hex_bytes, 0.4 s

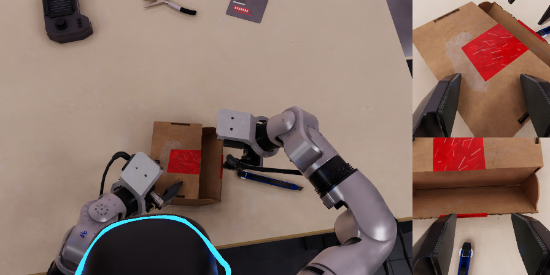R 47 753 290, -60 80 4, 10 3 100, 51. L -65 750 245, 57 55 62, 74 -1 -67, 56. Camera 815, 1 92 39, 100 -1 0

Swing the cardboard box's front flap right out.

87B81B8548178437D45D37FC8068077FC7FE7FE4F5
